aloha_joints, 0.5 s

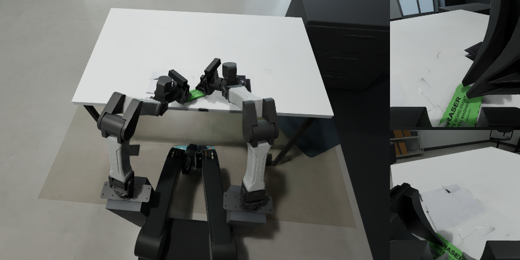R joints 15 118 82 8 -45 -19, 495 -8 63, 43 84 -33, 89 -46 -2, 19. L joints -18 111 59 32 21 7, 477 41 26, 73 -60 -33, -64 -77 0, 18. Camera -199 -32 852, 50 2 -87, 8 -100 2
[-0.311, 1.941, 1.033, 0.551, 0.361, 0.125, 0.25, 0.255, 2.066, 1.436, 0.145, -0.783, -0.337, 0.26]

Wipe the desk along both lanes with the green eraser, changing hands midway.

[-0.316, 1.961, 1.018, 0.590, 0.350, 0.122, 0.27, 0.255, 2.144, 1.382, 0.270, -0.775, -0.332, 0.28]
